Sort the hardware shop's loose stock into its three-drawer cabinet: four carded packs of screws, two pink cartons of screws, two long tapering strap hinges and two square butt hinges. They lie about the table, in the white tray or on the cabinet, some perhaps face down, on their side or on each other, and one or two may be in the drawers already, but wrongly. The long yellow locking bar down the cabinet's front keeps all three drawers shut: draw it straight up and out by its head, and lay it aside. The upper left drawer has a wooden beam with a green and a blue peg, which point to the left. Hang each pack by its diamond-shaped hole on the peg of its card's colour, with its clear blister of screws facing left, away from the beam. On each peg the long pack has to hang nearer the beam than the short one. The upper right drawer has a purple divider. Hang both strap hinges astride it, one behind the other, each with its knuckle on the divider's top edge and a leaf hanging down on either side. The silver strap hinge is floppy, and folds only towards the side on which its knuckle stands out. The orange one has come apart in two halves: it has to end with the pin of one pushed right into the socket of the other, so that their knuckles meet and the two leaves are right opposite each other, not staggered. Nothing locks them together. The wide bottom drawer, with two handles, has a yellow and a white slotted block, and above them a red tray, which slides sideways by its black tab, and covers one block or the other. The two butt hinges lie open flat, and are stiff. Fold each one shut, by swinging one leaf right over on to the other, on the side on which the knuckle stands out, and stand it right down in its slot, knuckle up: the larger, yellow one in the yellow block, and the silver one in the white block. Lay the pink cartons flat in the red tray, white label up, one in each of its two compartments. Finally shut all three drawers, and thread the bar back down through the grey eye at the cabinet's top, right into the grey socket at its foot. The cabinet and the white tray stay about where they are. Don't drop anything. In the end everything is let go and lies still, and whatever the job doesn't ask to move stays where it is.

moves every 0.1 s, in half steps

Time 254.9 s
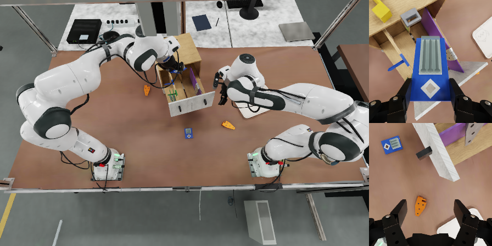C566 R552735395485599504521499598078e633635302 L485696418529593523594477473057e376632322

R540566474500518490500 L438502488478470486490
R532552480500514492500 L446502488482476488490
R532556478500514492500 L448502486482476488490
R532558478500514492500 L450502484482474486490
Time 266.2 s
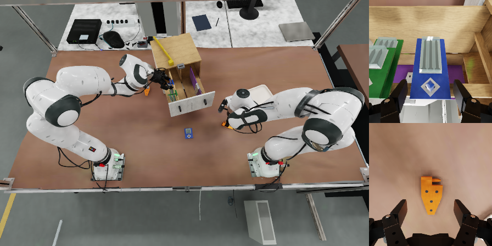C566 R572784380499600500547500588078e622634316 L474738429562577517473501596070e379633331

L440430484
L432400468502506502481
L432380448504512504481
L462384420510522512483
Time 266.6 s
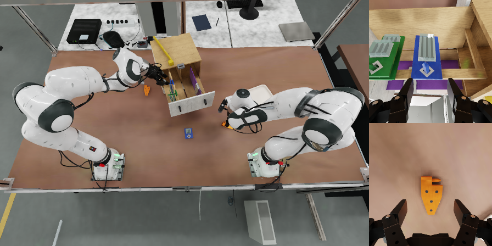C566 R572784380499600500547500588078e622634316 L468726428561578515476499597052e374632324

L494398402514530520500
L520422396516532522500
L534442400516534524500
L530462420512528518500
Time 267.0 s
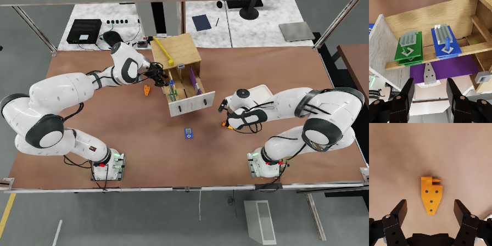C566 R572784380499600500547500588078e622634316 L471715415554583513493489599051e370631312

L532472424512528518500
L536474424512530520500
L534474432510526518500
L542474426512528518500
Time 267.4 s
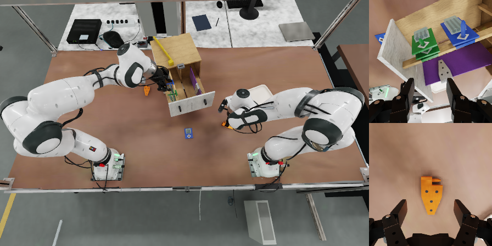C566 R572784380499600500547500588078e622634316 L477713405547587511508483598051e370631309

L542476422512530518500
L538480428512528516500
L540490422512530518500
L540498420514532522500
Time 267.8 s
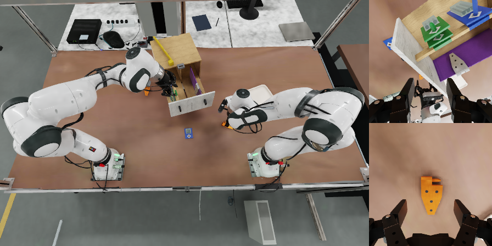C566 R572784380499600500547500588078e622634316 L483712395541591511524478594051e371632307

L530500434510526518500
L532512438512528520500
L534528440514532522500
L536548442516538526500
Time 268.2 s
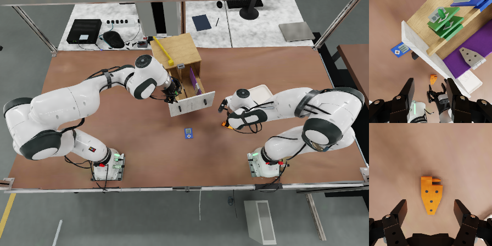C566 R572784380499600500547500588078e622634316 L487715386532594514540473587051e372632306

L542564440514540528500
L534552458508530520500
L536558466506530518500
L536564472508532518500
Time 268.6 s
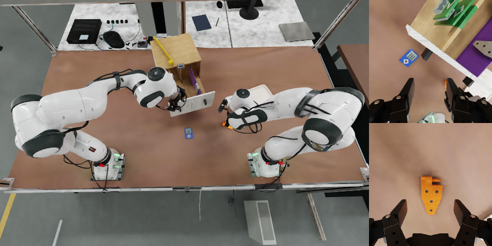C566 R572784380499600500547500588078e622634316 L490724379523596517557473577051e376632309

L532552478508528514500
L536564474508530516500
L534570474510530518500
L532562478508526514500
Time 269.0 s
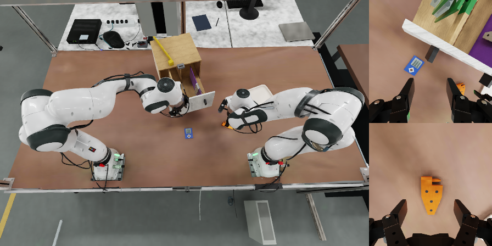C566 R572784380499600500547500588078e622634316 L492734376515597521570475566051e380632314

L534570476508528516500
L532578478508530516500
L530572482506526516500
L532578478506528516500
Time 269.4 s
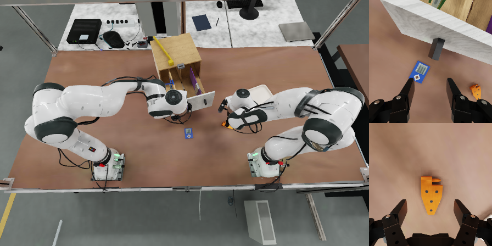C566 R572784380499600500547500588078e622634316 L494745373509596526581478554051e384633322

L534584478506530518500
L532578478506528516500
L532584474506528516500
L530588474506528520500
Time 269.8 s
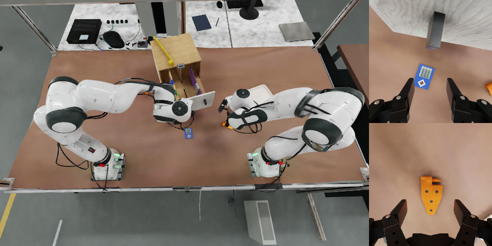C566 R572784380499600500547500588078e622634316 L497756371506595530590482540051e391636332

L524580478506526518500
L524584480508526520500
L522582482510526520500
L520578484510524520500
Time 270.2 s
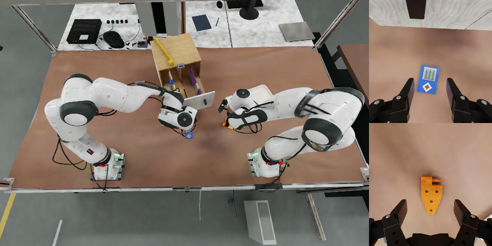C566 R572784380499600500547500588078e622634316 L499768368502594535596488526051e398641340

L518558488506516516500
L518548490504514514500
L516540496506512512500
L514536498506512512500
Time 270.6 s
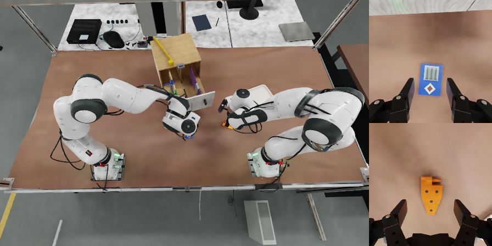C566 R572784380499600500547500588078e622634316 L500776366499593538598493519051e404645344

L512534496506512510500
L510530494504510510500
L510526494504508508500
L508524496504506508500
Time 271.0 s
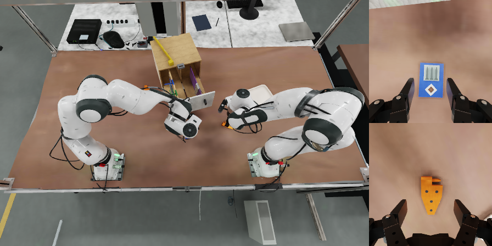C566 R572784380499600500547500588078e622634316 L501780365498592539599496514051e407647345

L508522496504506508500
L508522496504506508500
L508518498504506506500
L508514498504504506500
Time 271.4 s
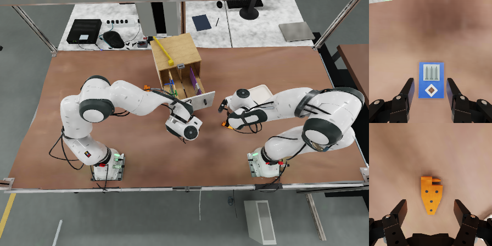C566 R572784380499600500547500588078e622634316 L501782365498591541599498511051e409649346

L506510500
L504506500
L504504500
L504504500
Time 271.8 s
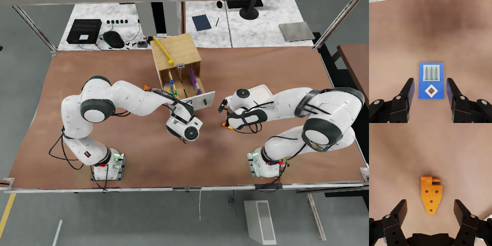C566 R572784380499600500547500588078e622634316 L501782365497591542599499510051e410649346

L504504500e506508510
L504504498
L502504498
L502502496
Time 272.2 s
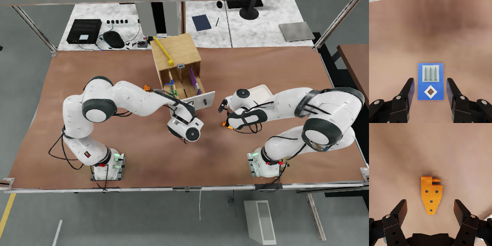C566 R572784380499600500547500588078e622634316 L502783365496590542600500510051e411650346

hold
hold
L498496500
L496498502
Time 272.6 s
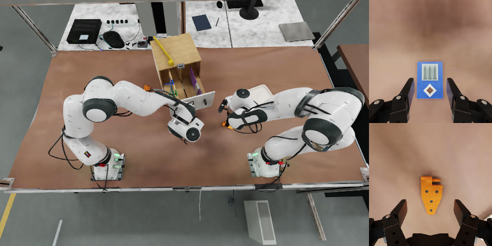C566 R572784380499600500547500588078e622634316 L503783364496591542599500510051e411651347

L496498502
L496500502
L496500500
L496500498
L496500498
L496500498
L496502498
L496500500
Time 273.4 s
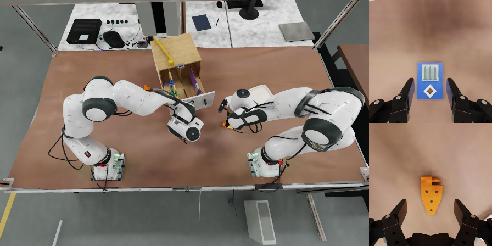C566 R572784380499600500547500588078e622634316 L502783365496591542599500510051e411651347

hold
hold
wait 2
L500518504
L500540508
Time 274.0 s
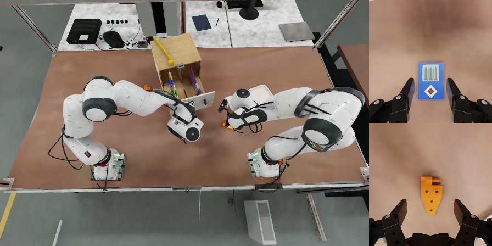C566 R572784380499600500547500588078e622634316 L502783365496590543600500510051e411651347

L500558510
L502572508
L506568504
L510556500
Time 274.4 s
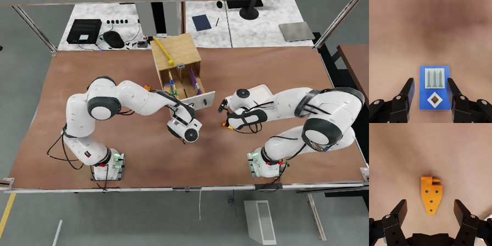C566 R572784380499600500547500588078e622634316 L500791367495590542600501509051e413654350

L516542500
L520530500
L522520500
L520518500
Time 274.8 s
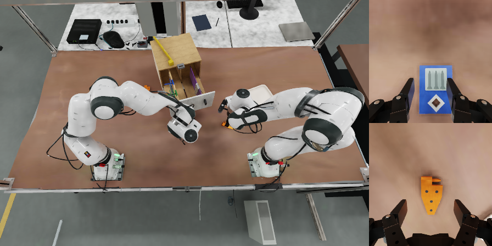C566 R572784380499600500547500588078e622634316 L500794367495590542600501509051e414656351

L518516500
L518516500
L518516500498498498492
L518516500498498498492
L516516498498498498492
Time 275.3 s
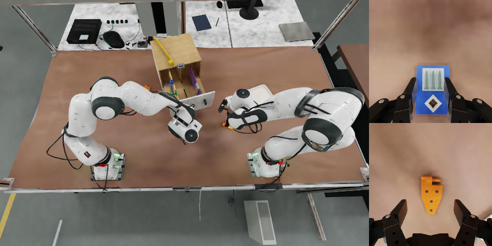C566 R572784380500600500547500588078e622634316 L501795367496591542600500510043e415656351

L510512498
L506506498
L504496500
hold
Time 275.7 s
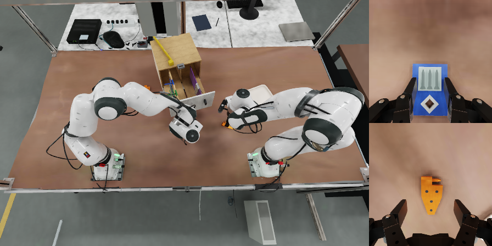C566 R572784380500600500547500588078e622634316 L502797367496591542599500510043e416658351

hold
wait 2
L498496500500500500460
L498496500500500500460
L498498500500500500460
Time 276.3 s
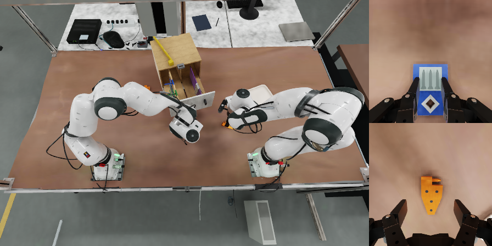C566 R572784380500600500547500588078e622634316 L503796367496591542599499510034e416658351

L494500500500500500466
L494500500500500500466
L494500500500500500466
L494500500
L494500500
L494500500
L494500500
L494500500
L494500500
L492454498
L490408496
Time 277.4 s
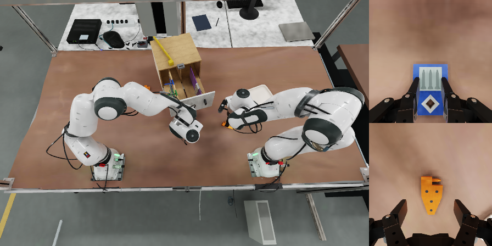C566 R572784380500600500547500588078e622634316 L503796367496591542599499511034e415657351

L476366488496496494490
L458334480494492492490
L454362486496494494490
L436364480496492492490
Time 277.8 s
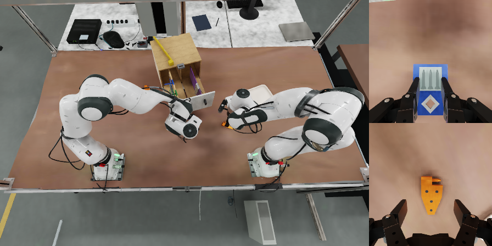C566 R572784380500600500547500588078e622634316 L501778364500592539599494515034e406647345

L428370470492490490490
L422362462488488488490
L418348466490486486490
L434378484498490488490
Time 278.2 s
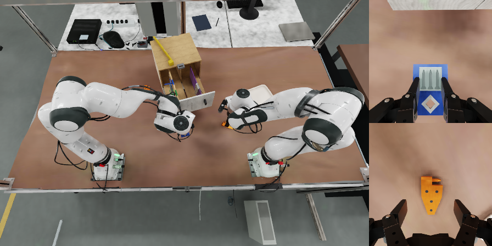C566 R572784380500600500547500588078e622634316 L493762358503595530597490524034e391636330

L432378490502490486490
L432380484498488484490
L430380486492486480490
L428374494492484476490
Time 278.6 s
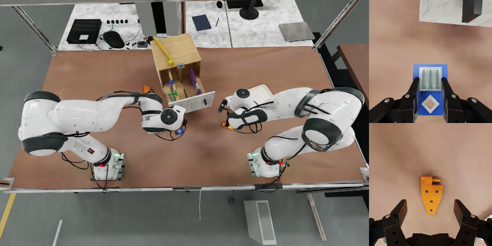C566 R572784380500600500547500588078e622634316 L484748357507596527593484532034e377632309

L424380502490482472490
L422392506488480470490
L418412516484480470490
L420430524480480468490
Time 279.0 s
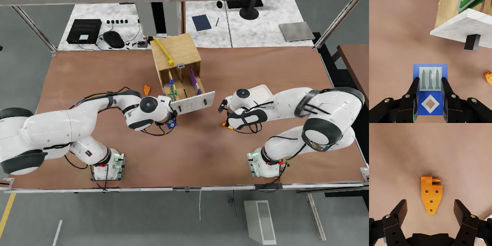C566 R572784380500600500547500588078e622634316 L473736361516596524585474546034e362634295

L442450512484488476490
L448466520482488474490
L454474526482486470490
L466478524484488472490
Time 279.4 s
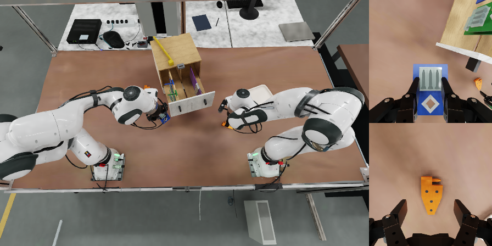C566 R572784380500600500547500588078e622634316 L463733368524595519576469557034e353636292

L466480536482484468490
L468478540480482464490
L472478548478478460490
L474480552476478458490
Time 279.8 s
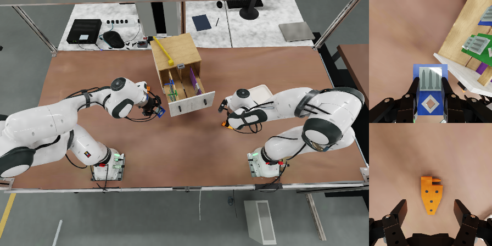C566 R572784380499600500547500588078e622634316 L456734378535592514563465570034e349637293

L482480552476476456490
L490480550478476456490e478498522
L500482550478474456490e486496530
L506484554478474456490
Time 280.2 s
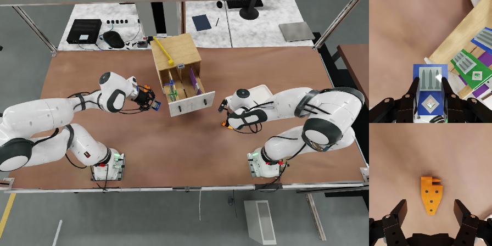C566 R572784380499600500547500588078e622634316 L451734387551586511543464583034e346636297

L510488558478474458490
L516492562478474458490
L520496566478474460490
L524498570478474460490
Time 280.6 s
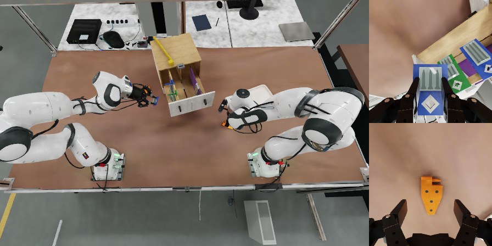C566 R572784380499600500547500588078e622634316 L449735395565575511521468592034e344635304

L528496574478472460490
L530492580478472460490
L530490584480472462490e548482570
L530488586482472462490e558484564
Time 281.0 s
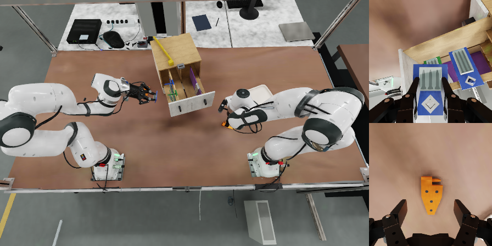C566 R572784380499600500547500588078e622634316 L448737403575564514500478598034e345634313

L532488588482472462490
L532486588482472460490
L534488590482470460490
L534490588486472462490
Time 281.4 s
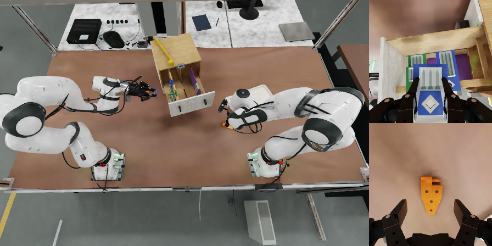C566 R572784380499600500547500588078e622634316 L449739412583553520481493598034e352632320

L534488574492480472490
L540494560498488480490
L544494552502492484490
L546494544506496486490
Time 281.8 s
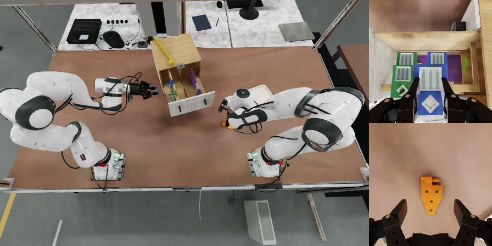C566 R572784380499600500547500588078e622634316 L450741417585548523474500596034e358632325

L544494542506496488490
L542492540508496488490
L540490540508496488490
L538490538508498490490
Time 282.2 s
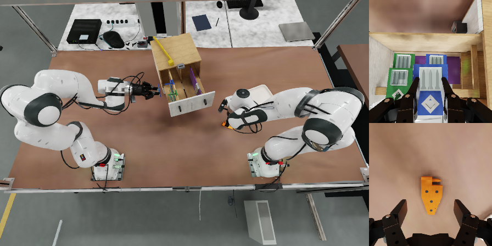C566 R572784380499600500547500588078e622634316 L453744419585547524472502596034e363632328

L538490538508498490490
L536486538510498490490
L534482536510498490490
L530478534510498490490
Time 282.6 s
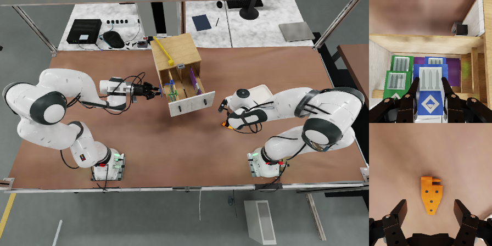C566 R572784380499600500547500588078e622634316 L454746420585547524472503596034e366632330

L528474532510498490490
L526472530510498490490
L526470528512498490490
L524476524510500494490
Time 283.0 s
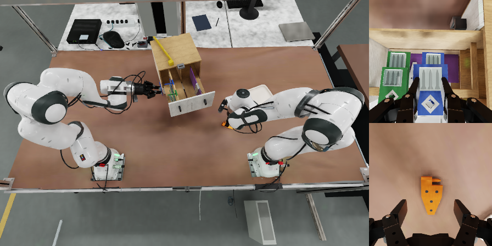C566 R572784380499600500547500588078e622634316 L456744422586543525471501596034e367632331

L516488518506500496490
L508496510
L502502504
hold
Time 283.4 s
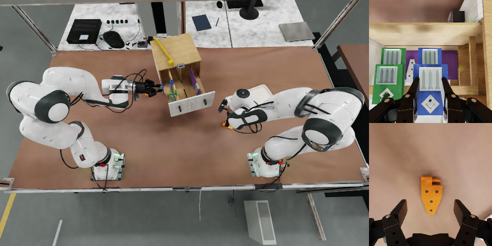C566 R572784380499600500547500588078e622634316 L457743424587542526471500596034e368632332

hold
L498498496
L498496498
L498496496
L498496496
L498496496
L498496496
L498496496
L498496496
L498496496
L498496496
L498496496
L498496496
L498496496
L498496496
L504496498
L510498500
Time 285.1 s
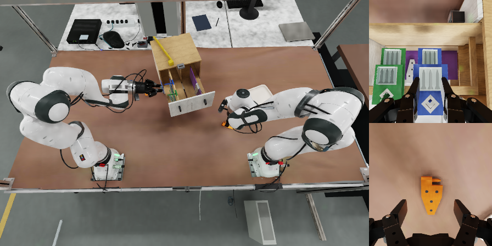C566 R572784380499600500547500588078e622634316 L457743424587542526471500596034e368632332

L510498500
L516500500
L520500502
L520500504
L516500506
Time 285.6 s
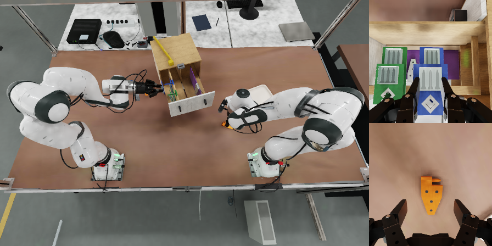C566 R572784380499600500547500588078e622634316 L459743423587541526472500596034e368632332

L512500508
L512500510
L512500510
L512500510
L510502508
L512506508
